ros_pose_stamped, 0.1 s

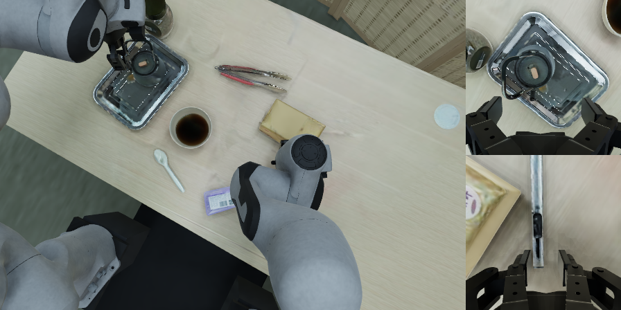R 452 -125 30, 0 0 -100, -85 -53 0, 30. L 513 358 207, -1 0 -100, -87 -50 0, 85. Camera 312 -34 1001, 11 5 -99, 45 -89 0
right_pose: {position: {x: 0.4518, y: -0.1245, z: 0.0299}, orientation: {x: -0.873, y: 0.487, z: 0.001, w: 0.002}}
right_gripper: {position: 0.0299}
left_pose: {position: {x: 0.5133, y: 0.3581, z: 0.2075}, orientation: {x: 0.866, y: -0.500, z: -0.003, w: 0.001}}
left_gripper: {position: 0.0847}

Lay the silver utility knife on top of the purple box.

right_pose: {position: {x: 0.4587, y: -0.1228, z: 0.0222}, orientation: {x: -0.875, y: 0.485, z: 0.002, w: 0.000}}
right_gripper: {position: 0.0304}
left_pose: {position: {x: 0.5134, y: 0.3580, z: 0.2075}, orientation: {x: 0.866, y: -0.500, z: -0.004, w: 0.001}}
left_gripper: {position: 0.0848}
